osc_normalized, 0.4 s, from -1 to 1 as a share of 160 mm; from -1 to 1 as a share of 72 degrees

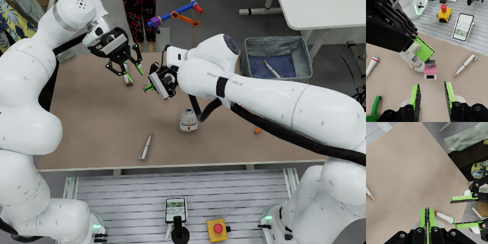R 411 99 279, 5 75 -66, 64 48 59, 5. L 464 146 280, -57 -52 -64, -56 81 -15, 39. Camera -140 -8 1093, 45 -1 -89, -4 -100 -1

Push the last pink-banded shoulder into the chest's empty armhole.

[-0.001, 0.005, 0.007, 0.012, -0.036, 0.046, 1.00, 0.000, 0.000, 0.000, 0.000, 0.000, 0.000, 0.12]
